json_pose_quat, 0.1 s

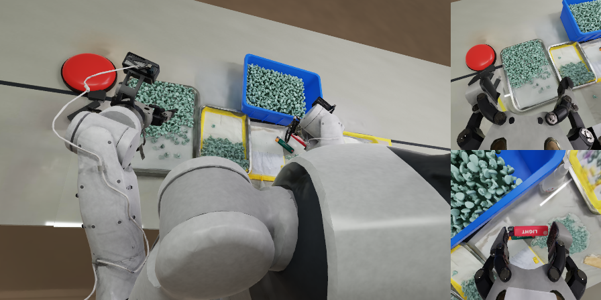R 420 -201 60, 40 -31 -86, -62 -79 0, 82. L 357 332 216, 79 -25 -56, -29 -96 1, 120. Camera -63 317 802, 45 -27 -85, -2 -96 29
{"right": {"position": [0.420, -0.201, 0.060], "rotation": [0.086, 0.912, -0.315, 0.247], "gripper": 0.082}, "left": {"position": [0.357, 0.332, 0.216], "rotation": [0.072, 0.873, -0.130, 0.464], "gripper": 0.120}}

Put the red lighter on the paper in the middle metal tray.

{"right": {"position": [0.426, -0.178, 0.062], "rotation": [0.078, 0.920, -0.292, 0.248], "gripper": 0.071}}
